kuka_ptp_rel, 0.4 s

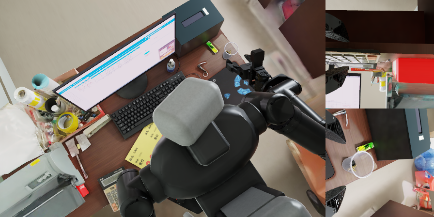R joints 66 -28 -29 -133 -52 17 -16, 249 -465 104, 73 -23 -65, -30 -95 0, 85. L joints 55 18 -4 -56 113 8 -86, -38 381 8, 99 9 -13, 13 1 99, 51. Camera 63 93 1232, 15 -9 -98, -54 -84 0

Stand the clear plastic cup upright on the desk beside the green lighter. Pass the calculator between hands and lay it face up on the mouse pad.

R: PTP_REL {A1 4.00, A2 -1.24, A3 -3.55, A4 -3.43, A5 -6.86, A6 3.80, A7 4.31}
R: GRIP(59.9)
L: PTP_REL {A1 -0.35, A2 0.09, A3 -0.21, A4 0.60, A5 0.10, A6 0.10, A7 -0.67}
L: GRIP(0.0)
